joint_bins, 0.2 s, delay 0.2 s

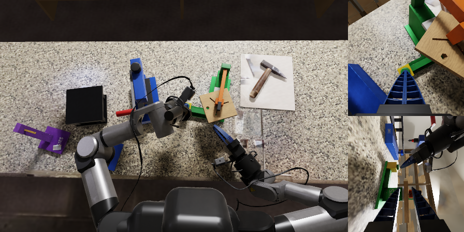R joints -35 -85 81 -130 89 50 -37, 382 -136 106, 77 64 0, 0 0 100, 32. L joints -77 45 -52 -101 61 75 56, 489 -3 90, 46 -34 -82, -60 -80 0, 0. Camera 147 1 1083, 28 5 -96, 2 -100 -4

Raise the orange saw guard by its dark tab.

124 120 127 127 131 126 138 83 128 128 128 128 128 128 128 0
